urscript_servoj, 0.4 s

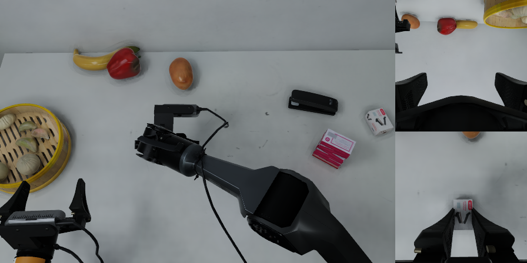R joints 57 139 -111 -25 58 69, 343 104 30, 38 0 -92, 0 -100 0, 31. L joints 2 -3 -1 -3 17 -1, 183 300 196, 98 4 -20, -5 100 -3, 100. Camera 3 2 830, 43 4 -90, 3 -100 -3
servoj([1.0028, 2.4176, -1.9411, -0.4290, 1.0204, 1.2018]) # right
rq_move(176) # right
servoj([0.0418, -0.0501, -0.0089, -0.0562, 0.2916, -0.0224]) # left
rq_move(0) # left

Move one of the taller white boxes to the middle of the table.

servoj([1.0045, 2.4162, -1.9347, -0.4503, 1.0115, 1.2045]) # right
rq_move(181) # right
